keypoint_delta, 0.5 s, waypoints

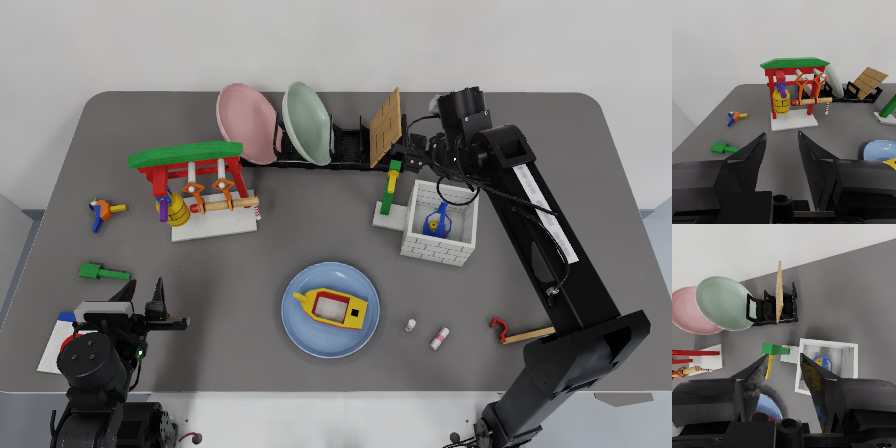R 163 639 450, -18 83 53, 97 25 -6, 41. L -310 691 232, -1 34 94, 100 0 1, 40. Camera 880, 1 89 45, 100 -1 0

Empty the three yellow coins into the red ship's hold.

R522536452533527482543510466 L500500500496500500505500500
